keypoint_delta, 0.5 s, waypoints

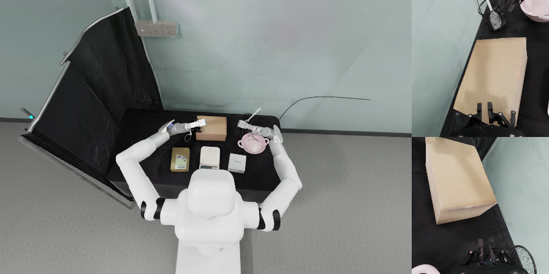R 245 1242 776, -56 59 58, 33 -48 81, 11. L -28 1221 769, 59 63 51, 27 45 -85, 11. Camera 1377, 1 87 49, 100 -1 0

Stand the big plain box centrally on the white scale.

R458497513510504505497501496 L466508524492501508504498498
